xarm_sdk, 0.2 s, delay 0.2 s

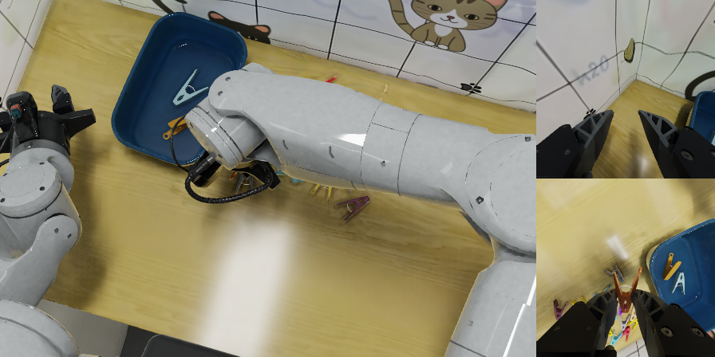R 347 93 101, 7 8 -99, 52 85 11, 21. L 347 397 119, 69 46 -56, 55 -83 0, 37. Camera 103 -20 1035, 23 7 -97, 28 -96 0
right.set_servo_cartesian([347.2, 93.1, 101.4, 173.8, 1.2, 148.2])
right.set_gripper_position(231)
left.set_servo_cartesian([346.7, 397.1, 119.3, 179.9, -55.9, 33.6])
left.set_gripper_position(404)

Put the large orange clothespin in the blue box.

right.set_servo_cartesian([376.1, 151.1, 112.5, 170.4, 3.7, 157.5])
right.set_gripper_position(0)
left.set_servo_cartesian([346.9, 396.8, 119.4, 179.8, -56.0, 33.6])
left.set_gripper_position(410)
